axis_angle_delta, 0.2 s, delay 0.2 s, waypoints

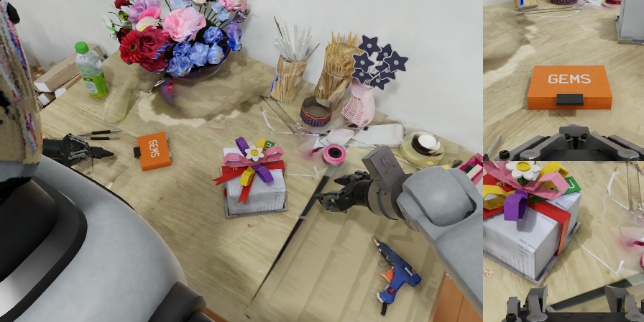R 450 -159 158, 31 56 -77, 92 -37 11, 57. L 324 400 41, 65 -60 -47, -68 -74 0, 0. Camera -14 -225 848, 50 31 -81, 52 -85 0

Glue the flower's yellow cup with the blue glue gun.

right position: -2.5 -3.0 -3.4; rotation: 0.04 0.02 -1.00 17.5; gripper: 5.9
left position: 0.0 0.0 -0.1; rotation: -0.19 0.67 0.72 0.1
